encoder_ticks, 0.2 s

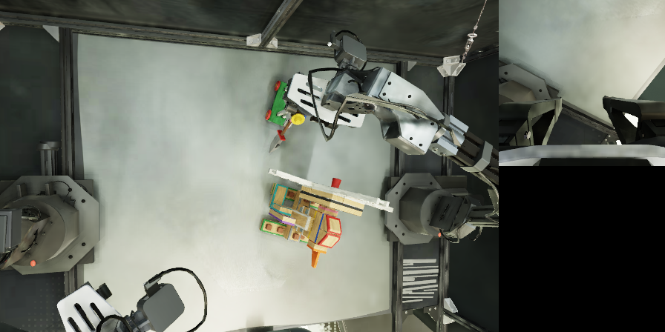R joints -29 24 -20 -3 84 80, 238 -49 158, 4 1 -100, 30 95 2, 53. L joints -32 -30 35 -1 85 -60, -110 304 198, -5 -2 -100, -85 -52 5, 50. Camera 144 198 711, -3 -24 -97, 1 -97 24
1713,2324,1826,2016,3007,2962,53,1682,1704,2445,2040,3013,1360,50

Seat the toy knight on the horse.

1710,2333,1847,2015,2984,2962,53,1682,1704,2445,2040,3013,1360,50
